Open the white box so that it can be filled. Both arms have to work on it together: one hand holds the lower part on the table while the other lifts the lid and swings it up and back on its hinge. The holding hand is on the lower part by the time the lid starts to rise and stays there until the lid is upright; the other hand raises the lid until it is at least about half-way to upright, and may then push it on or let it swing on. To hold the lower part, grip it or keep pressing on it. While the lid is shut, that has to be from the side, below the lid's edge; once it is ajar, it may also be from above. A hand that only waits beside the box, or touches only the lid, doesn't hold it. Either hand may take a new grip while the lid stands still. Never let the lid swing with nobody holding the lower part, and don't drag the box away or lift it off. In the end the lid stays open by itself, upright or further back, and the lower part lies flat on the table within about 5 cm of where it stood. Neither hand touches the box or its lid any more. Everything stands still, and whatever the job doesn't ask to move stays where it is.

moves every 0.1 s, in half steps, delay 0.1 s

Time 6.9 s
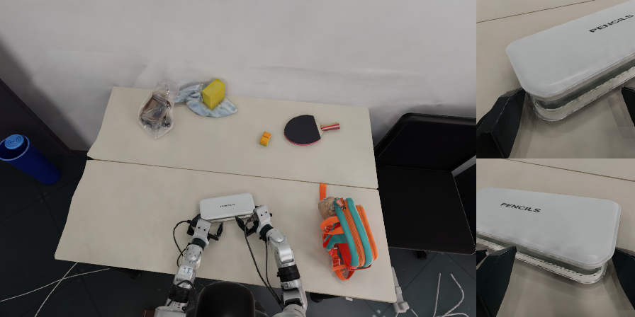C560 R512752337441539571581527553083e549733261 L481756331529540587594504466083e456739248

R496488504485506527500 L510500495
R494488503484506529500 L510500495
R494490503481508529500 L510500495
R494490503481508529500 L508500497
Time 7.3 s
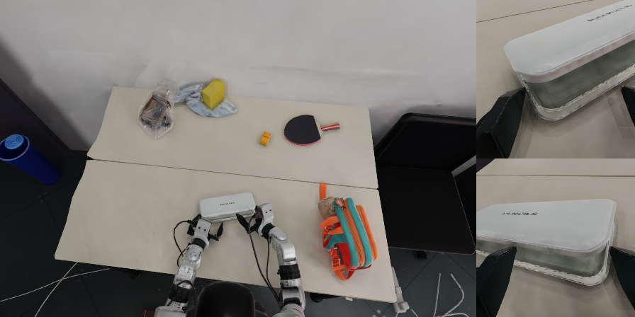C560 R513750339439535571578543546083e547733262 L481756331530540586594504466083e456739248

R494490503481508529500 L508500497
R494490503481508529500 L508500497
R493492502481508526500 L507500496
R493492502482508525500 L506500497
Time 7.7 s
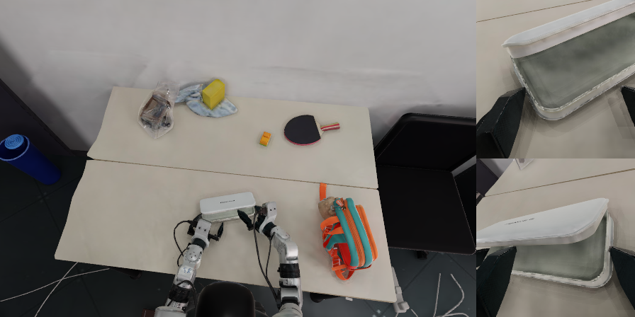C560 R514749340439532573573558536083e545733263 L482756331530540586594504465083e456739248

R490494499486506520500 L506500497
R490496499488504516500 L504500498
R490498496489494514500 L504500498
R491498495488486516500 L501500499
